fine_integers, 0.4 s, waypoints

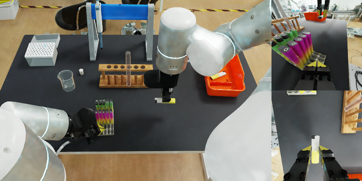R 644 -112 92, 0 -1 -100, 100 -4 0, 21. L 550 138 20, 31 -64 -71, -91 -43 -1, 0. Camera 66 24 859, 63 -2 -78, -2 -100 1
64407,-11195,9185,22575,21736,-173,2094,54985,13822,2039,21743,-13880,9131,0

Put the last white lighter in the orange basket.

76075,-16972,10470,25823,16785,527,984,54983,13823,2041,21743,-13879,9129,0
